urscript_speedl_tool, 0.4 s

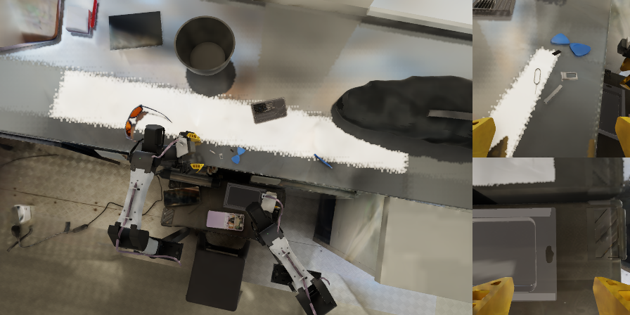R 120 1235 -26, 8 89 44, 98 0 -19, 61. L -143 1045 178, 89 44 10, 17 -11 -98, 94. Camera 1315, 0 99 15, 100 0 0

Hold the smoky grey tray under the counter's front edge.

speedl(in_tool([-0.006, -0.012, 0.010, 0.00, 0.00, 0.00]), a=5) # right
rq_move(91) # right
speedl(in_tool([-0.002, -0.010, 0.011, -0.07, 0.03, 0.06]), a=5) # left
rq_move(0) # left
